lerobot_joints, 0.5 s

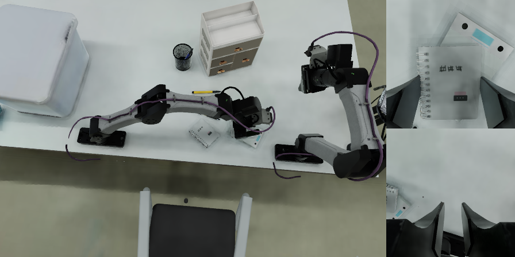R joints 7 57 61 -61 -8 -11, 217 -379 205, 51 19 -84, 35 -94 0, 24. L joints -80 148 129 -34 3 4, 95 -189 35, 4 -61 -79, -100 -7 0, 81. Camera -301 20 1036, 35 1 -94, 8 -100 2
{"right_j1.pos": 6.5, "right_j2.pos": 57.3, "right_j3.pos": 60.8, "right_j4.pos": -60.9, "right_j5.pos": -7.6, "right_j6.pos": -11.4, "right_grip.pos": 28, "left_j1.pos": -80.4, "left_j2.pos": 147.8, "left_j3.pos": 129.0, "left_j4.pos": -33.7, "left_j5.pos": 3.4, "left_j6.pos": 4.1, "left_grip.pos": 93}

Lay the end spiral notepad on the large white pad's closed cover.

{"right_j1.pos": 6.5, "right_j2.pos": 57.3, "right_j3.pos": 60.8, "right_j4.pos": -60.9, "right_j5.pos": -7.6, "right_j6.pos": -11.4, "right_grip.pos": 67, "left_j1.pos": -80.6, "left_j2.pos": 147.4, "left_j3.pos": 130.0, "left_j4.pos": -36.3, "left_j5.pos": 3.1, "left_j6.pos": 4.0, "left_grip.pos": 100}
